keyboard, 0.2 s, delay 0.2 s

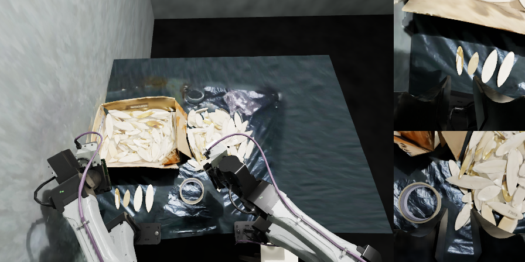R 45 779 241, -50 61 62, 78 0 63, 32. L -323 768 193, -10 88 47, 98 0 21, 30. Camera 918, -1 89 45, 100 1 0

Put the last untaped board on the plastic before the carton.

L> f1 s1
